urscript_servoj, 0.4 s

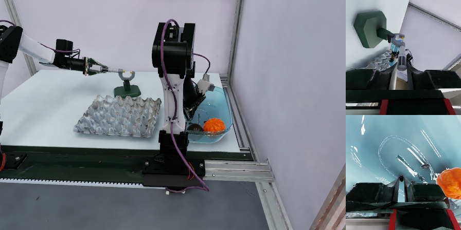R joints -6 86 45 -31 17 41, 271 -359 24, 27 -32 -91, -76 -65 0, 12. L joints -12 126 84 12 58 -81, 468 45 145, 29 -92 -25, 34 -15 93, 24. Camera -552 -333 565, 84 5 -55, 5 -100 0
servoj([-0.1057, 1.4953, 0.7823, -0.5441, 0.2881, 0.7150]) # right
rq_move(221) # right
servoj([-0.2038, 2.1942, 1.4686, 0.2125, 1.0112, -1.4176]) # left
rq_move(185) # left

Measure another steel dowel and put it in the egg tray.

servoj([-0.0567, 1.4472, 1.0414, -0.8560, 0.2768, 0.8103]) # right
rq_move(255) # right
rq_move(255) # left
